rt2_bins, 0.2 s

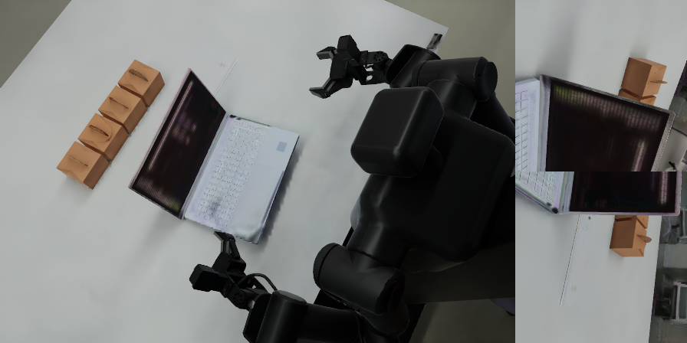R 318 -278 188, 83 24 -50, 29 -96 1, 107. L 319 291 192, 78 -25 -57, -3 -93 37, 97. Camera 135 360 1325, 14 -26 -95, -87 -48 0

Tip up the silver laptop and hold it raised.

0 116 139 117 130 123 128 0 115 119 123 106 135 143 38
